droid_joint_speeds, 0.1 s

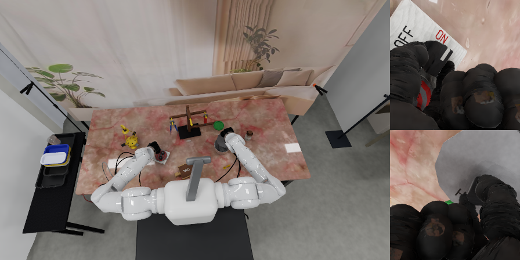R joints -81 -45 67 -108 -68 1 47, 470 -270 135, -1 15 -99, -100 8 2, 18, tips 16 -129 196, 10 -163 195, 8 -122 129, 21 -120 123, 32 -118 111. L joints 69 -40 -42 -95 90 -20 -22, 458 262 45, 1 29 -96, 87 -48 -14, 27, tips -8 122 189, -8 164 191, -1 122 125, 9 123 120, 18 125 101. Camera -197 -17 1426, 50 -3 -86, -9 -100 -2

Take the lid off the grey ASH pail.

[0.30, -0.04, 0.06, 0.42, 0.10, -0.18, -0.02, 1.00, 0.000, 0.000, 0.000, 0.000, 0.000, 0.000, 0.000, 0.000, 0.000, 0.000, 0.000, 0.000, 0.000, 0.000, 0.000, 0.00, 0.00, 0.00, 0.00, 0.00, 0.00, 0.00, 0.69, 0.000, 0.000, 0.000, 0.000, 0.000, 0.000, 0.000, 0.000, 0.000, 0.000, 0.000, 0.000, 0.000, 0.000, 0.000]
